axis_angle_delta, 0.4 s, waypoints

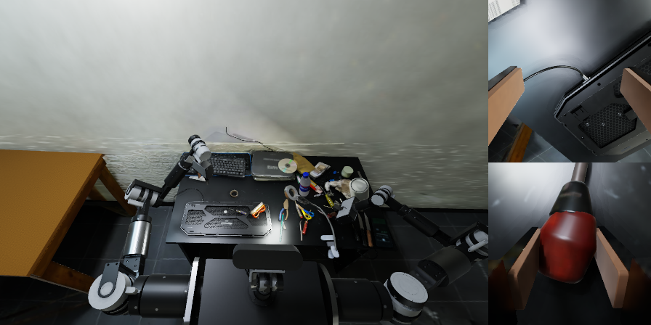R 435 -428 23, 13 41 -90, 83 -54 -13, 30. L 570 277 161, 0 0 -100, -64 -76 0, 59. Camera -112 61 1129, 64 0 -77, 2 -100 2

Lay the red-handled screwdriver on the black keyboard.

right position: -0.2 -0.3 0.9; gripper: 0.0
left position: 0.0 0.0 0.0; rotation: 0.86 0.51 0.02 0.1; gripper: 6.0
